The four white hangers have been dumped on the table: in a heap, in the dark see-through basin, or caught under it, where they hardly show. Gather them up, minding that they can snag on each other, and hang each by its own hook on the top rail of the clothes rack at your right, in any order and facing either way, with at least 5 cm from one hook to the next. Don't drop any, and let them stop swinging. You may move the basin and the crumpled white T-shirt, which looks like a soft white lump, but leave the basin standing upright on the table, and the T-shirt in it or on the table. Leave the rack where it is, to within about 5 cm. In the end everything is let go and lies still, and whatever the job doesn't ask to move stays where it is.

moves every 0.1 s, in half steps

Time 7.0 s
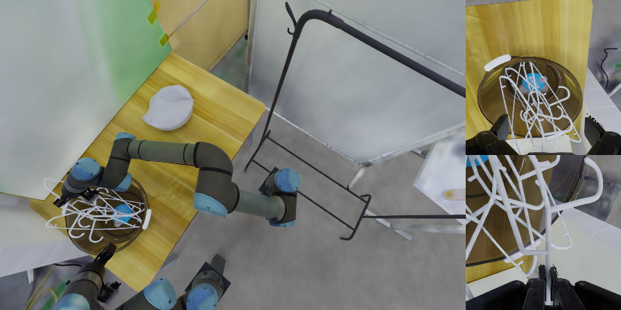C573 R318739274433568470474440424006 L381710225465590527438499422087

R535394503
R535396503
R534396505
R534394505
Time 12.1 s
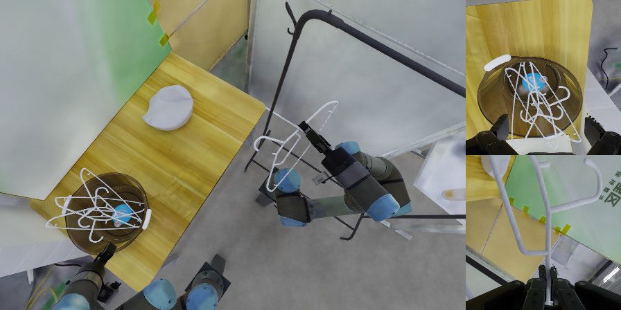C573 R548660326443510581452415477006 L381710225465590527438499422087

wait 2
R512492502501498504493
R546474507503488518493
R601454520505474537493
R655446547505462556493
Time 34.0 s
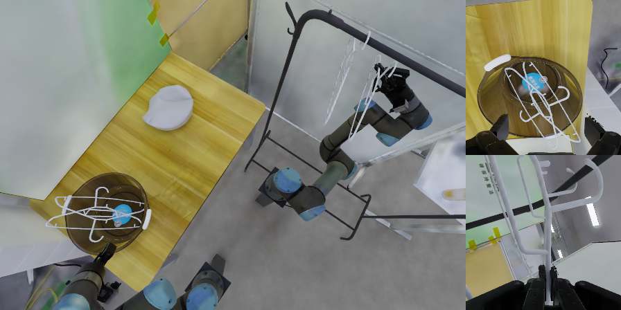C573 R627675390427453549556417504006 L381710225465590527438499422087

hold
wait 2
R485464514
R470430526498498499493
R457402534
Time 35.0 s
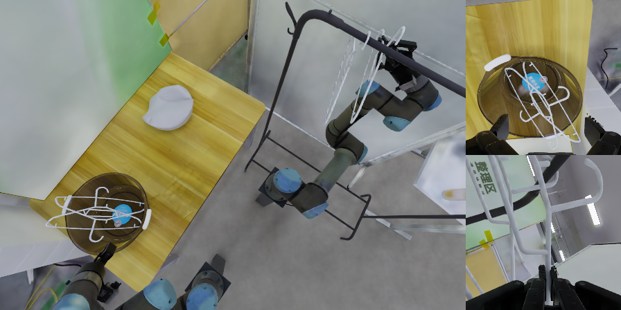C573 R617650399426454549556417507006 L381710225465590527438499422087

R479464487
R484488472
R485486470
R485486468
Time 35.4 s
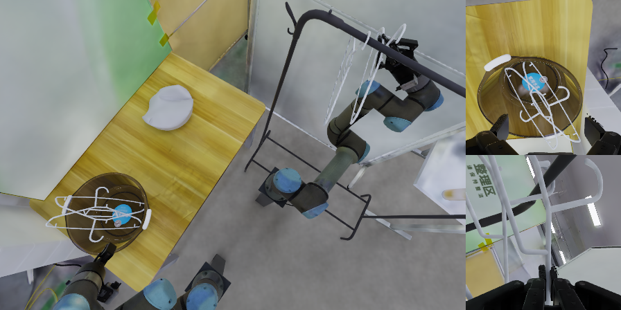C573 R614647396426454549556417507006 L381710225465590527438499422087

R485486468
R485486468
R487488475
R490500478
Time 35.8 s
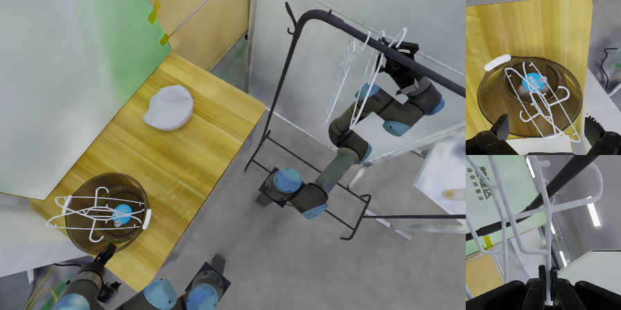C573 R612645391426454549556417507006 L381710225465590527438499422087

R490514480
R490524478
R493520483
R496522488
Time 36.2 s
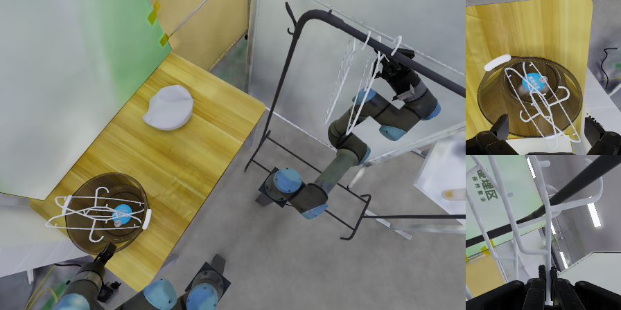C573 R611649387426454549556417507006 L381710225465590527438499422087

R496526492
R499528496
R499520497
R501512498
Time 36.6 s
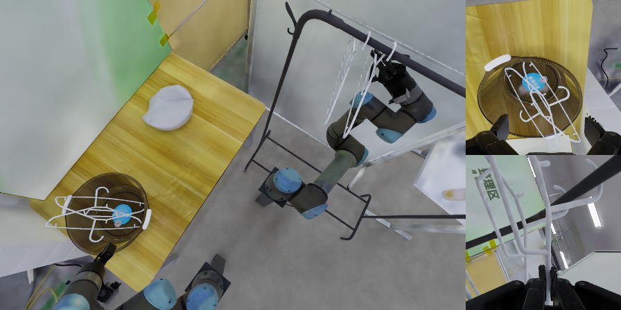C573 R610653387426454549556417507006 L381710225465590527438499422087

R501506498500500500521
R500504500500500500521
R500502500500500500521
R500502500500500500510
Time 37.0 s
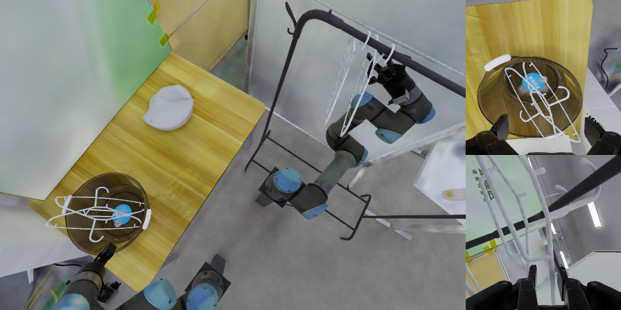C573 R610654387426454549556417507027 L381710225465590527438499422087

R508506494
R514510488
R520512485
R519510487
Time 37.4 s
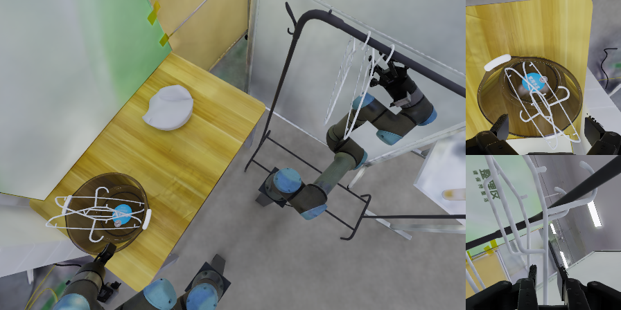C573 R613655385426454549556417507027 L381710225465590527438499422087

R518510489
R516510490
R513508492
R513508494
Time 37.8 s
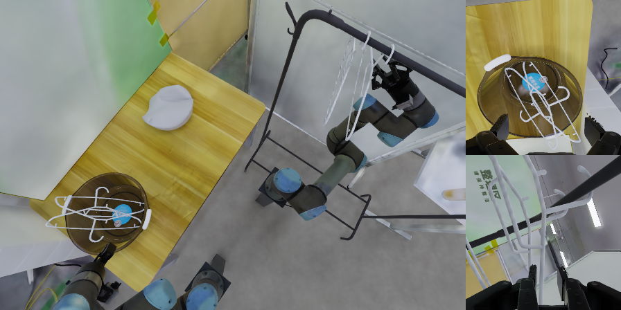C573 R615657383426454549556417507027 L381710225465590527438499422087

R510504495
R509504497
R508504494
R508506494
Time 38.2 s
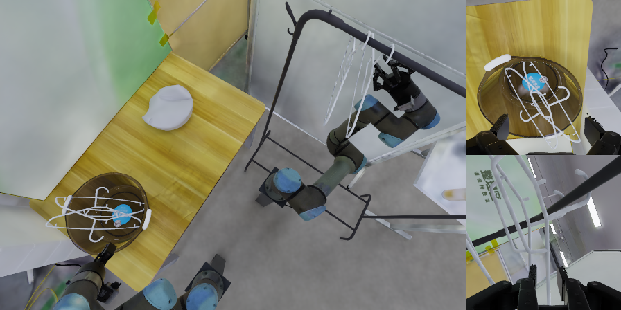C573 R617658382426454549556417507027 L381710225465590527438499422087

R508506494
R508504496
R508504496
R508504496
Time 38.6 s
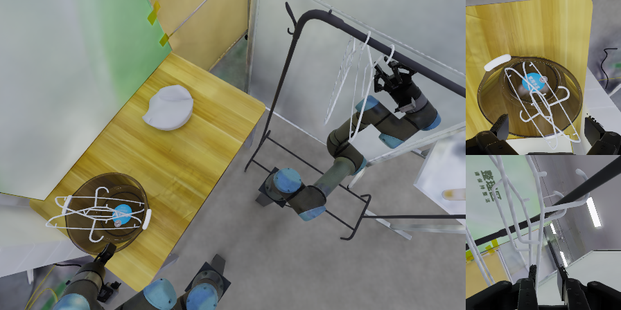C573 R618659382426454549556417507027 L381710225465590527438499422087

R506504496
R505502497
R505502497
R505502497
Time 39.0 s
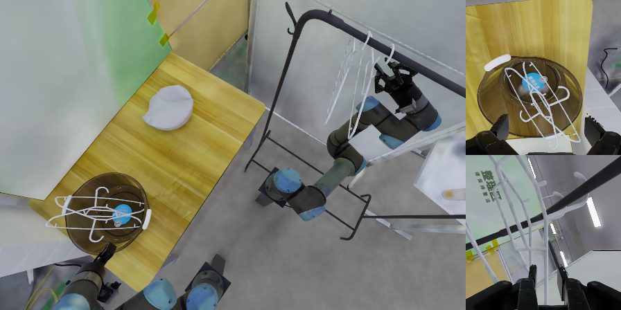C573 R619659381426454549556417507027 L381710225465590527438499422087

R505504497
R505502497
R507502498
R505502497
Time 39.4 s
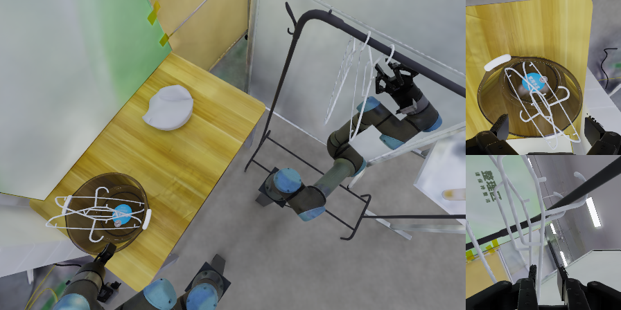C573 R620660381426454549556417507027 L381710225465590527438499422087

R505504497
R506504496
R506502496
R503500499
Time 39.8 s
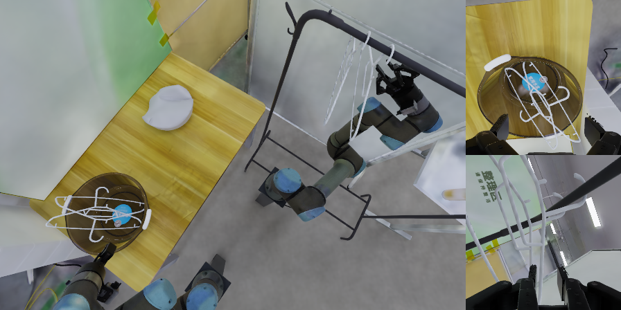C573 R620660380426454549556417507027 L381710225465590527438499422087

R502500501
hold
hold
hold
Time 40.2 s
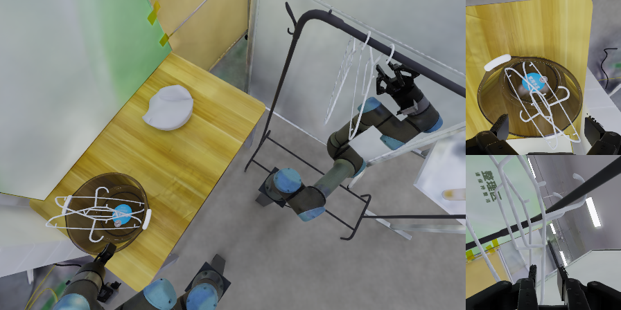C573 R621660380426454549556417507027 L381710225465590527438499422087

hold
hold
hold
hold
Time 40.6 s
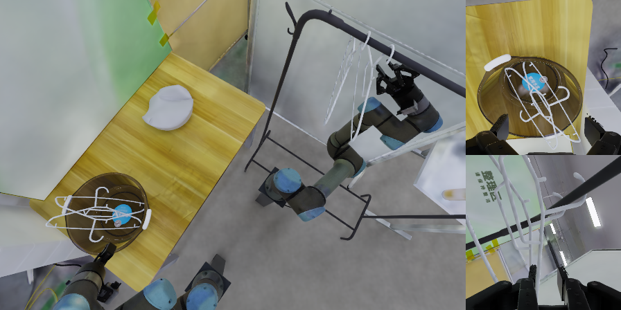C573 R621660380426454549556417507027 L381710225465590527438499422087

hold
hold
hold
hold
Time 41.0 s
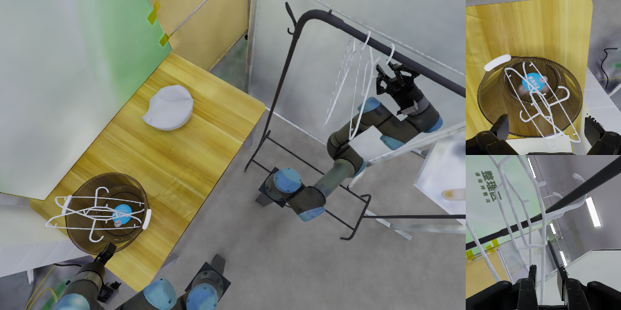C573 R621660380426454549556417507027 L381710225465590527438499422087

hold
hold
hold
hold
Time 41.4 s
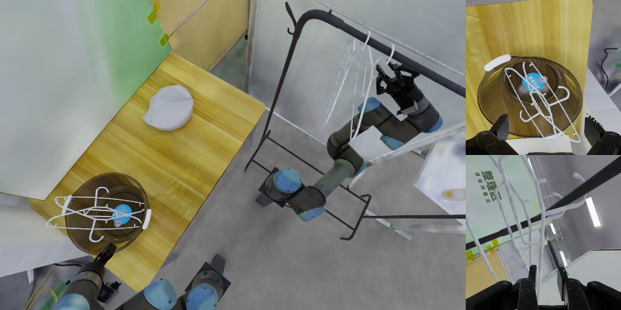C573 R621660380426454549556417507027 L381710225465590527438499422087

hold
hold
hold
hold
hold
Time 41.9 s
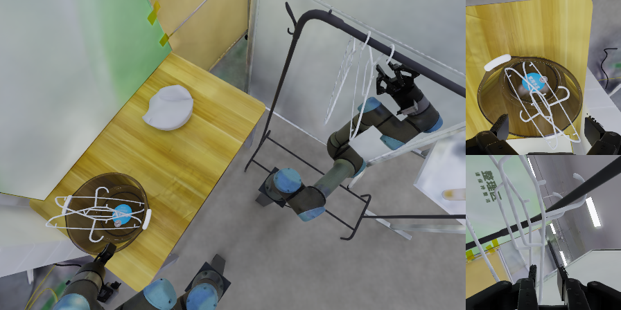C573 R621660380426454549556417507027 L381710225465590527438499422087

hold
hold
hold
hold
hold
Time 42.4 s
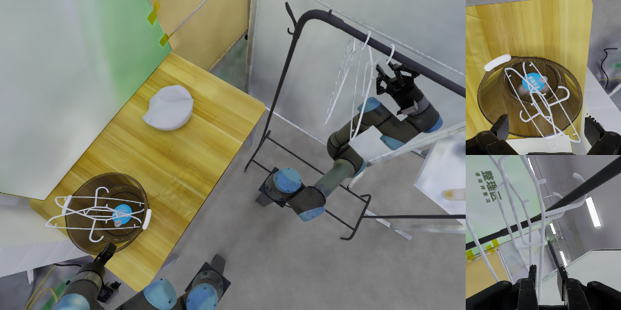C573 R621660380426454549556417507027 L381710225465590527438499422087

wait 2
R496488480503500497500
R483456425512504489500
R453414348524510478500
R407388278532514466500
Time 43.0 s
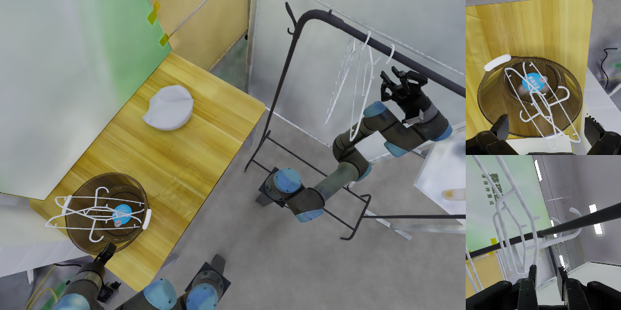C573 R616651363424456547549413497027 L381710225465590527438499422087

R348390239535514452500
R384434327522508465500
R346460336516510457500
R293490335511512447500
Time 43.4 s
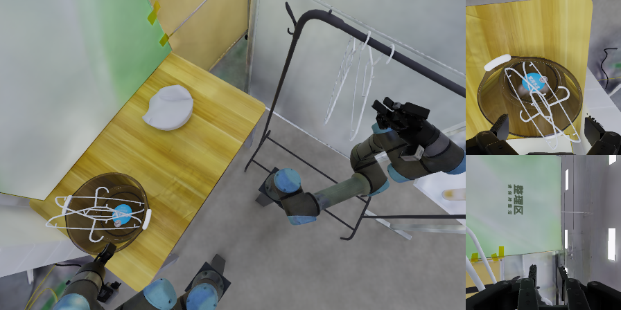C573 R590638327417470548523405481027 L381710225465590527438499422087

R313494358509512453500
R304528398501510452500
R286562421493512445500
R311556436491512451500
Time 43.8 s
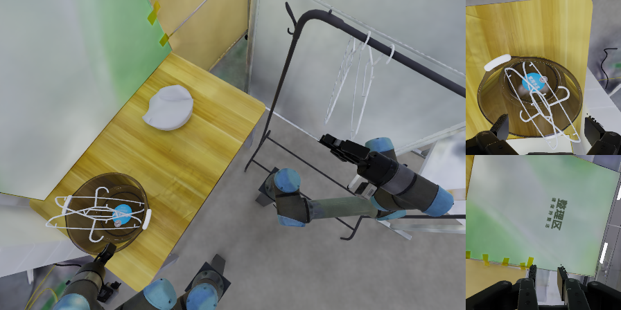C573 R551644306416500554488403480027 L381710225465590527438499422087

R339572470487512458500
R352584489482514458500
R335604496478516453500
R404570504482512471500
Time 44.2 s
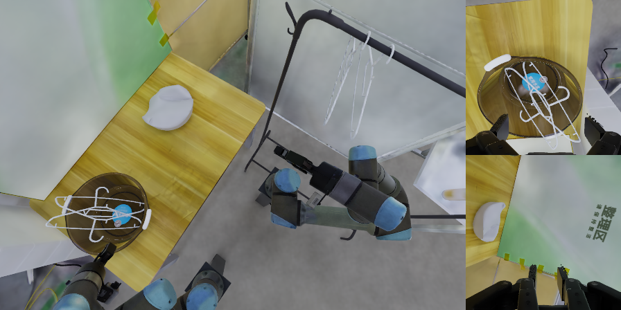C573 R525659304424527560462408493027 L381710225465590527438499422087

R459534503492504487500
R487510500
R496502501
R496502501
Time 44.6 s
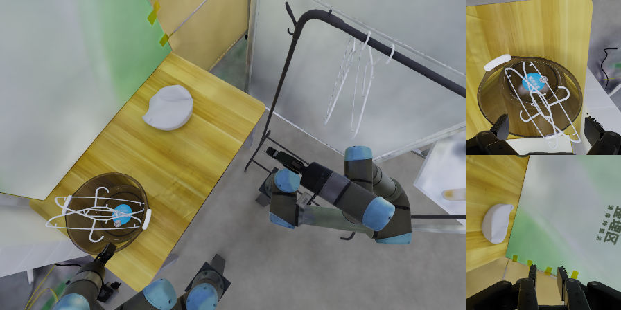C573 R522661304426531560459409496027 L381710225465590527438499422087

hold
hold
R492500499
R477496499495500503500
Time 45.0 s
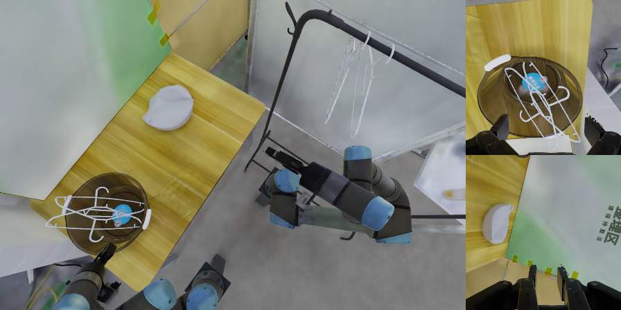C573 R521661304426531560459409496027 L381710225465590527438499422087

R456492498489500503500
R430488496482500505500
R407486495475500505500
R382488495471502505500
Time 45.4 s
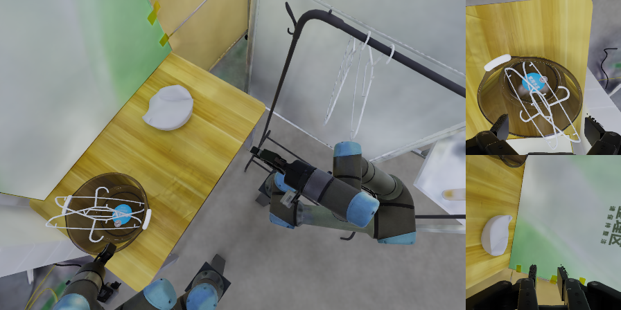C573 R508660304425536556461408507027 L381710225465590527438499422087

R361494492465502503500
R341502492461504504500
R323514488456504505500
R306528489454508504500
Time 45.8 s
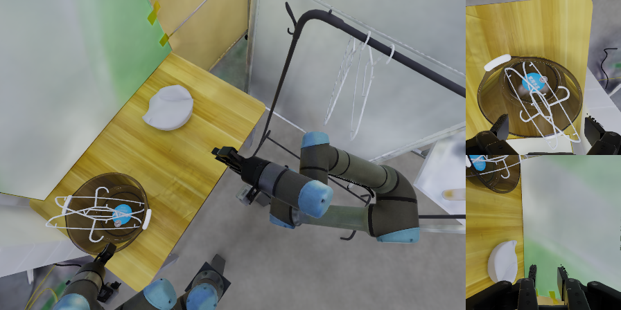C573 R478661302425547547464412531027 L381710225465590527438499422087

R294546487451510503500
R282566483448512500500
R279586480446514499500
R278606478446518497500
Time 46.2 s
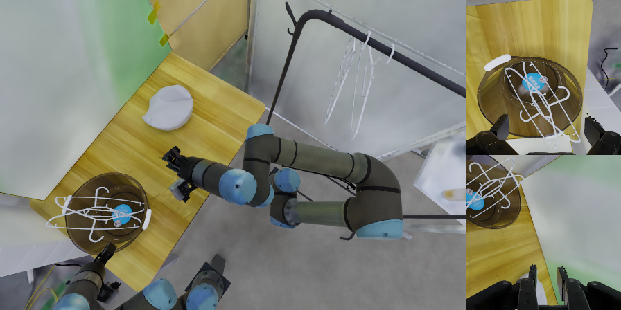C573 R438674299429561535468428561027 L381710225465590527438499422087

R281628474445520495500
R290648473446522493500
R299668470446524491500
R315682469449526489500
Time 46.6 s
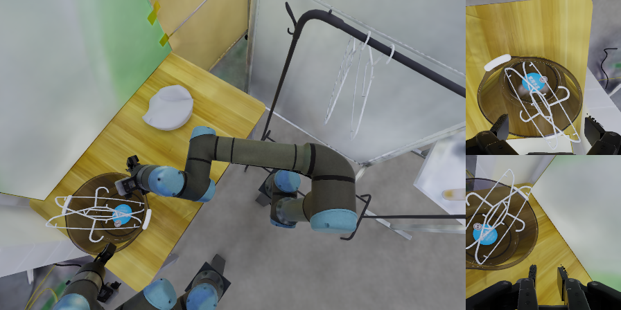C573 R400702294437574521476455586027 L381710225465590527438499422087

R330690465451526488500
R349696465456528488500
R371698464458528488500
R392694464462526488500
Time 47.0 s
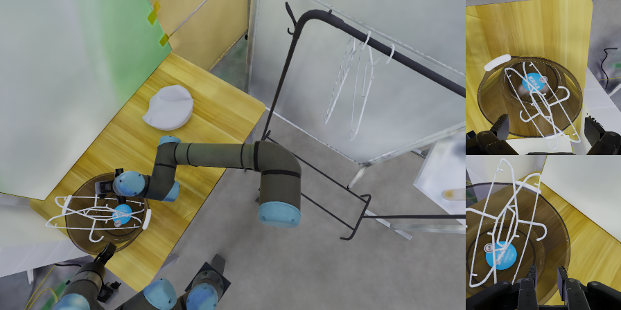C573 R373738288445583509490483598027 L381710225465590527438499422087

R412684467465524486500
R428666470471522486500
R446644472477520488500
R461618477482516492500
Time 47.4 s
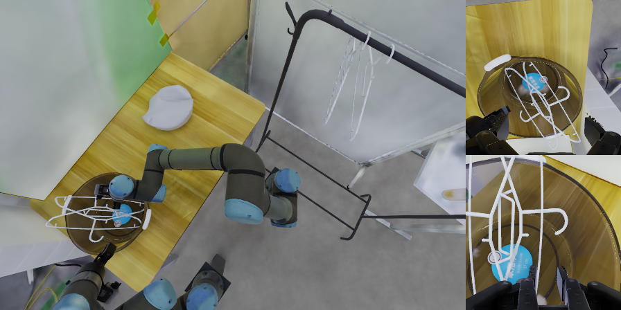C573 R361768283453588500503501600027 L381710225465590527438499422087

R475588481485512493500
R485552489490508497500
R491522495
R499504497
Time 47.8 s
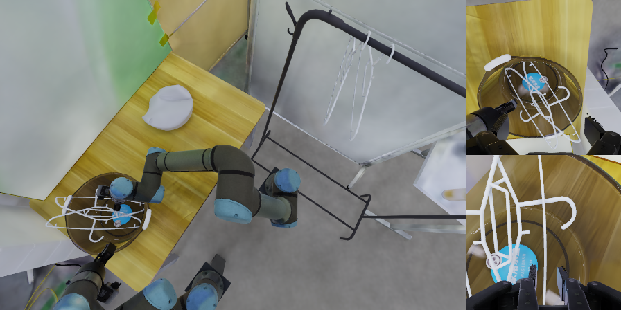C573 R358777281455589498508506599027 L381710225465590527438499422087

hold
hold
hold
hold
R482526498
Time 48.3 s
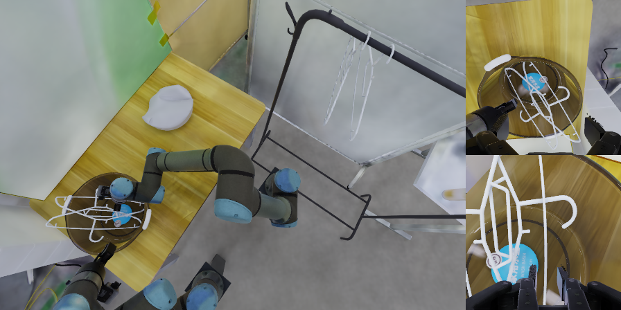C573 R358778281455589498508506599027 L381710225465590527438499422087

R449580496
R438606496498498499500
R461572498
R490522499
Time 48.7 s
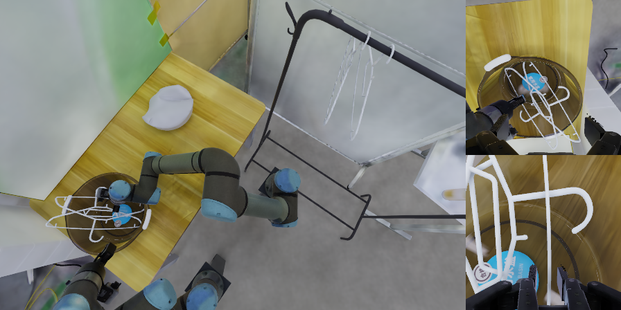C573 R350791280455589497507507599027 L381710225465590527438499422087

hold
hold
hold
R499500502500502500472
R499500502500502500472
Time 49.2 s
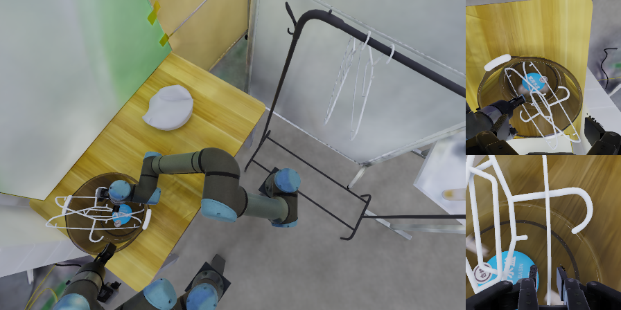C573 R350791280455589497508507599018 L381710225465590527438499422087

R499500502500502500474
R498500499500500500490
R498480499500500500495
R500460500500500500495
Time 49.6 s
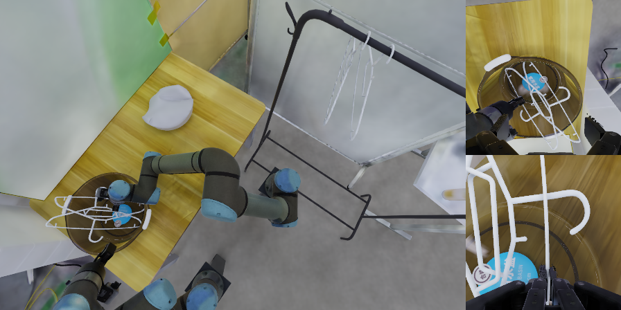C573 R350790280455589497508507599004 L381710225465590527438499422087

R502438501500500500495
R500428500
R498424499
R498422499
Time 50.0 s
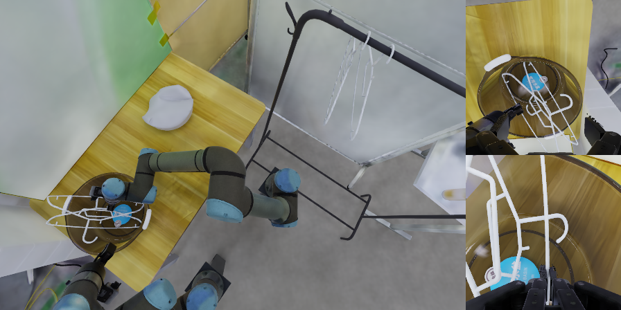C573 R350778280455589497508507599004 L381710225465590527438499422087

R500422500
R500422500
R515410501
R528396503
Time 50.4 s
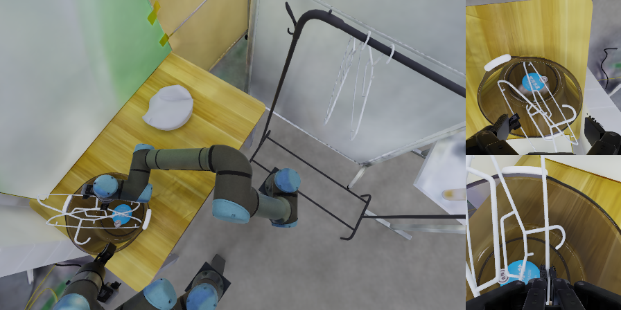C573 R351763280455589497508507599004 L381710225465590527438499422087

R538386506
R538388506
R538388506
R538386506
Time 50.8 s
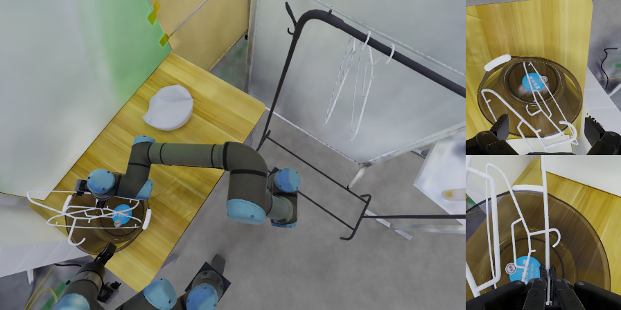C573 R358743282455589497508507599004 L381710225465590527438499422087

R524426504
R510466501
hold
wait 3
R504488506500502500495
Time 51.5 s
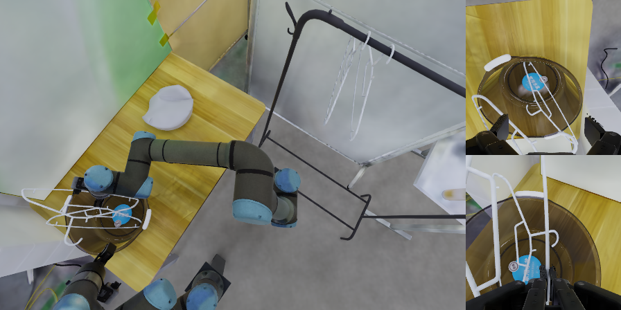C573 R360736282455589497508507599004 L381710225465590527438499422087

R519458525499510502495
R543416550496524505495
R572370576495536509495
R601340590492546512495
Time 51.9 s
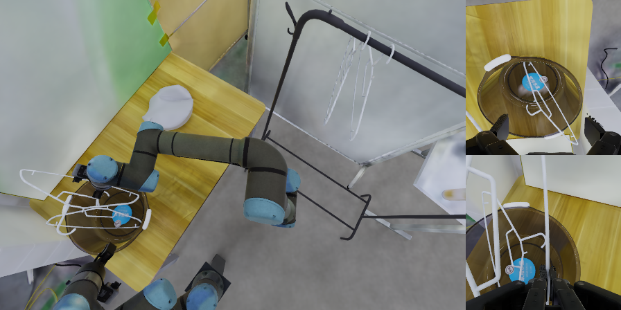C573 R369719291452587502523511597004 L381710225465590527438499422087

R631318600491554514495
R660308601488562517495
R689308598487568519495
R712316586486570523495
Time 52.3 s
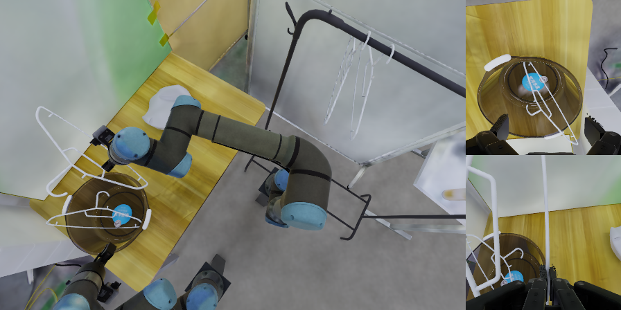C573 R400684309446582516557522579004 L381710225465590527438499422087

R727332571486570525495
R738352551485568527495
R738376532485566527495
R729402514487562527495
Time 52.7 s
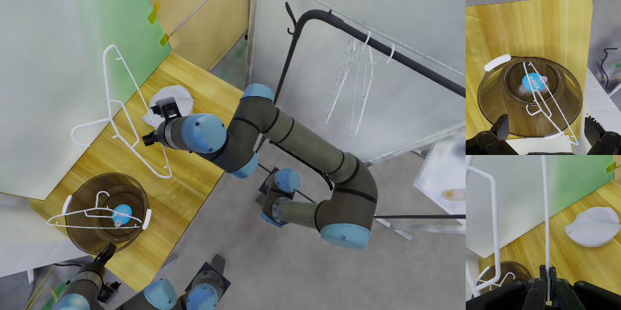C573 R443658318443575533579540546004 L381710225465590527438499422087

R710426502489558528495
R682448490490550524495
R650466486491540520495
R610480486493530515495
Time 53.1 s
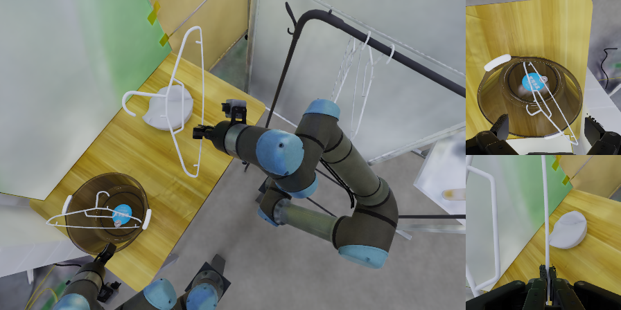C573 R475648316444569546582554518004 L381710225465590527438499422087

R568490491496518511495
R528496497499508504495
R506500500
hold
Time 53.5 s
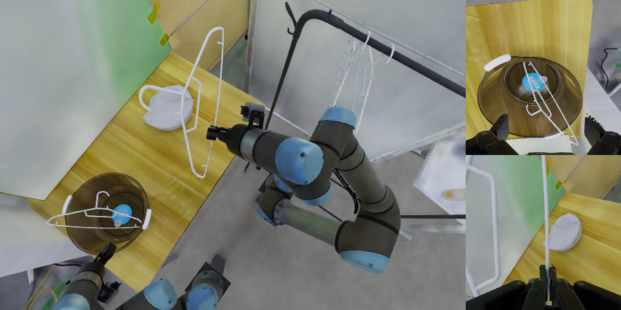C573 R481647315444568548581557513004 L381710225465590527438499422087

hold
hold
R508498494499502502495
R533490475502502507495
R574480447502502513495
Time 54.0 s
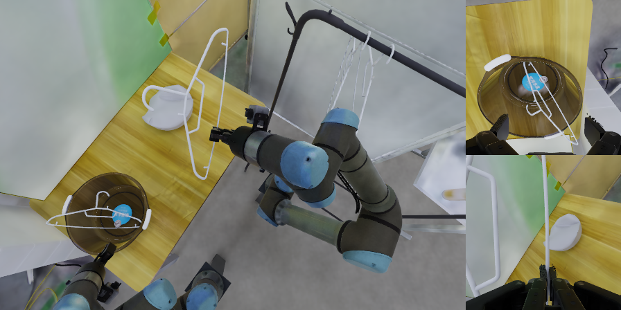C573 R485646313443566549580559513004 L381710225465590527438499422087

R616476422504502520495
R656476408501502528495
R691482407501502536495
R720494412497502541495
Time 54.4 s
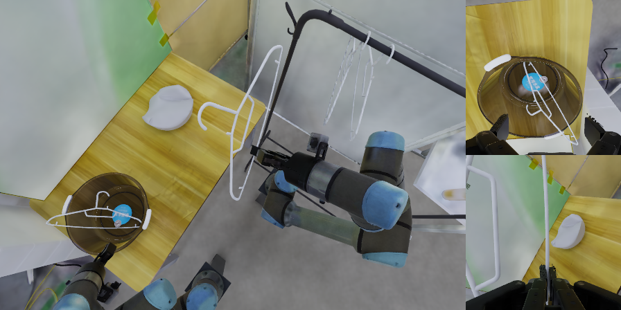C573 R514642297432554551567573512004 L381710225465590527438499422087

R742512430493502546495
R755534453490500549495
R759556482487498553495
R751576511483496551495
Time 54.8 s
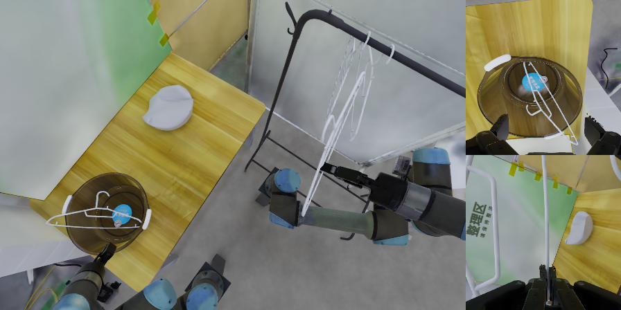C573 R560649289418533547541591507004 L381710225465590527438499422087

R736594538477496551495
R712608559475494551495
R682616574472494548495
R648616582474492542495
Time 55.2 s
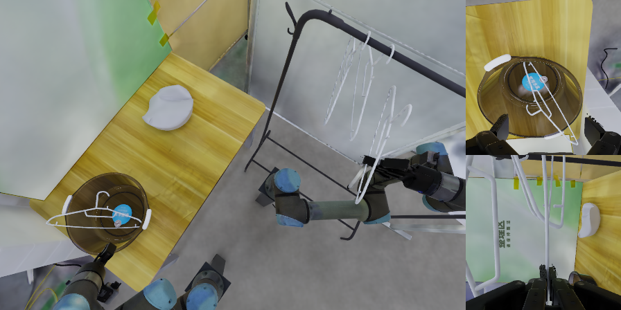C573 R598668300410513541511599492004 L381710225465590527438499422087

R614608582474492536495
R583594574478492529495
R557574557482494522495
R534546537489496513495
